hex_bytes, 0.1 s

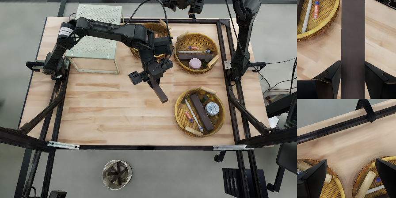R 170 685 719, 13 94 32, 95 -3 -30, 63. L 28 713 327, 24 84 -48, -88 -2 -48, 27. Camera 854, 0 94 34, 100 0 0

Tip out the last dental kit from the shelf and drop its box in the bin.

8008008008008008003857F97FC808800800800B8D
